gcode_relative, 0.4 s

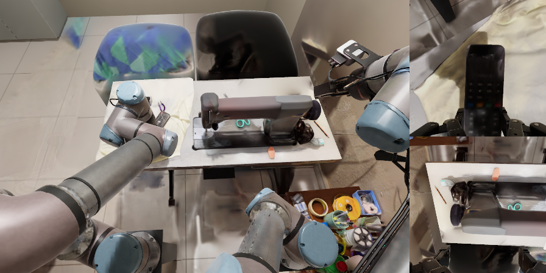R 371 -336 425, 49 -2 -87, 0 100 -2, 88. L 464 242 96, 12 0 -99, 50 86 6, 49. Camera 2 41 889, 48 -3 -88, -5 -100 0

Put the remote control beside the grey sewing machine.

T2 G91 G1 X-14.0 Y-11.5 Z6.7 A0.3 B-1.0 C-2.4 S8.6
